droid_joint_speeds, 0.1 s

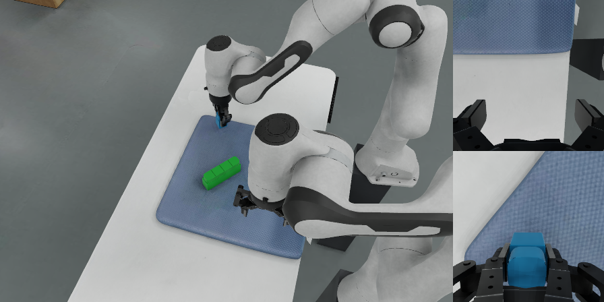R joints 2 14 7 -122 -2 135 105, 563 -169 81, -1 0 -100, -64 77 0, 30. L joints 0 -43 1 -145 0 101 44, 322 253 297, -2 0 -100, -100 -1 2, 85. Camera 296 645 1112, 17 -55 -82, -96 -29 0

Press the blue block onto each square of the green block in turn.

[0.01, 0.07, -0.01, -0.03, -0.02, 0.10, 0.01, 1.00, 0.00, 0.00, 0.00, 0.00, 0.00, 0.00, 0.00, 0.00]
